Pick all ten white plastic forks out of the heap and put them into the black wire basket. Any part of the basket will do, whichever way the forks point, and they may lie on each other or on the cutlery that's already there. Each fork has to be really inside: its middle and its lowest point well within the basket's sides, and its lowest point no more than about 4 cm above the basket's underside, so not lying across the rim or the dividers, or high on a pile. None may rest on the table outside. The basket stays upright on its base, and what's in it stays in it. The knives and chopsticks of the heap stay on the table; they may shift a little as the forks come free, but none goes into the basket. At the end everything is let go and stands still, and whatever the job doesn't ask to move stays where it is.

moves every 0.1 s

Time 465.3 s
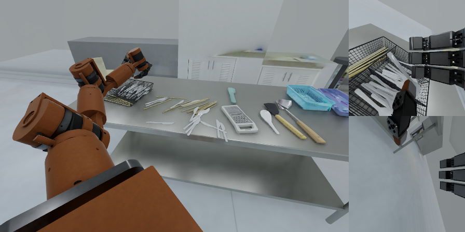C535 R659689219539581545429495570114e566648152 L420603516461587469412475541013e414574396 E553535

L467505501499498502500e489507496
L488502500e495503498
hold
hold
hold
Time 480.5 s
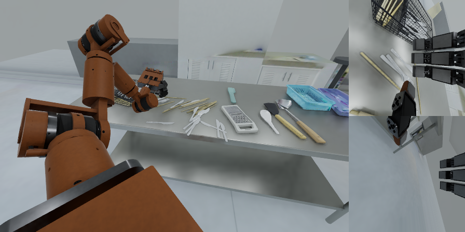C535 R659689218539581545429495570114e566648152 L473616471497599510439490579025e428528389 E553535

hold
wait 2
L499505502
L497511503500501499500
L496513503
L497513503
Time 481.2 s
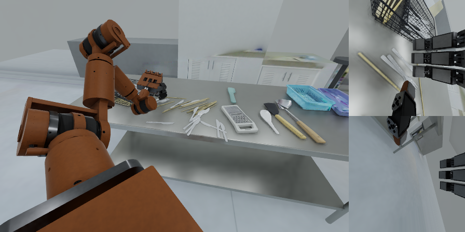C535 R659689218539581545429495570114e566648152 L472621472498600509440491579025e428532390 E553535

L496514504
L496514504500501499500
L496512503
L498513501e505510504
L499514500e507511505
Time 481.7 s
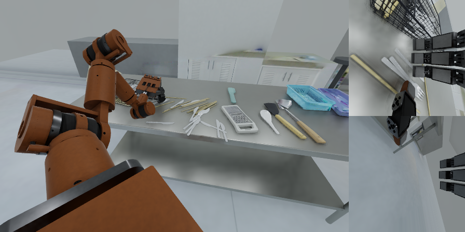C535 R659689218539581545429495570114e566648152 L470627473499600509440492580025e427538392 E553535

L499511500
L500507500
L500504500500500500494
L500503500500500500494
L500503500500500500496
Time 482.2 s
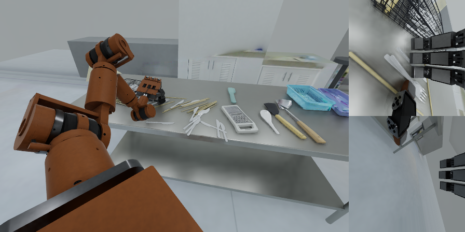C535 R659689218539581545429495570114e566648152 L470630473499599510440492580015e428541394 E553535

L500502500500500500495
hold
hold
hold
L500499500
L500498500e507496500
